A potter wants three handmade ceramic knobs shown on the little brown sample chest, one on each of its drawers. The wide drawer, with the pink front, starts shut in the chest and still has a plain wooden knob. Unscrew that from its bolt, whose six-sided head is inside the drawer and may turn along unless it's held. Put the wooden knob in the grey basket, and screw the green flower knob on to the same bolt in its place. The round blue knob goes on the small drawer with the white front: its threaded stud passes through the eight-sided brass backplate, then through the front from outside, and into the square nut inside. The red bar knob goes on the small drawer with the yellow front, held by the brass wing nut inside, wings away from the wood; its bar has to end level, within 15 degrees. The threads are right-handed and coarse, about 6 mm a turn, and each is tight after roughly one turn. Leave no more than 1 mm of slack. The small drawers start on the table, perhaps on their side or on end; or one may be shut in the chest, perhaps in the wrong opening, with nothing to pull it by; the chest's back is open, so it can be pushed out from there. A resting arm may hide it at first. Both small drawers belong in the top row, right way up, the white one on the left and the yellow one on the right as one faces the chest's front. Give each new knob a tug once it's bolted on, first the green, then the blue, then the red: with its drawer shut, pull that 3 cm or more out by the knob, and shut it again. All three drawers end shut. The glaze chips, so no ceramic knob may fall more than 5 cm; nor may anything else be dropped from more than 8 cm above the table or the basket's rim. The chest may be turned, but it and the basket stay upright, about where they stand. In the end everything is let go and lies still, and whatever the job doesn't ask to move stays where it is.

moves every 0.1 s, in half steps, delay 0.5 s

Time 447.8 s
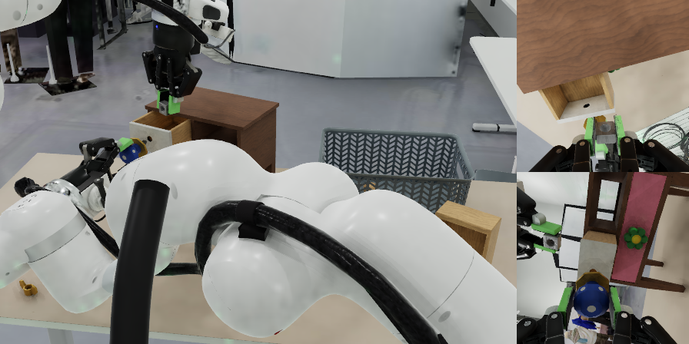C528 R441620498548488587515599505039e506589378 L456604509488599495578506437022e402555411

hold
hold
hold
hold
hold
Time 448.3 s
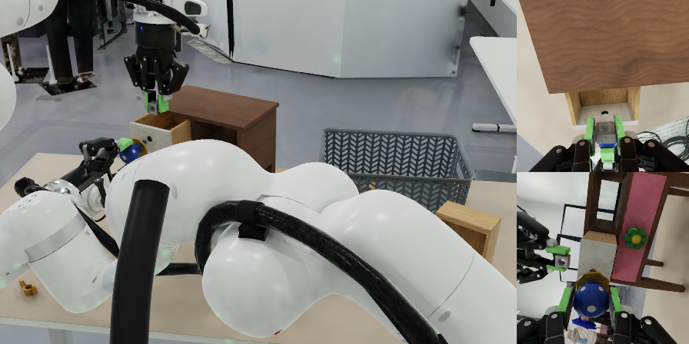C528 R441620498548488587515599505039e507588378 L451606515495599490587500451022e401559417

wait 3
R503496506491500505490 L500524500
R505494509483500508490 L500546500
R506490513483500508490 L498562500
R505496511489500505490 L498556496
R505508509494500503490 L493536491
R505504511 L492524487
R506502513 L493508491
R506502513 L498502496
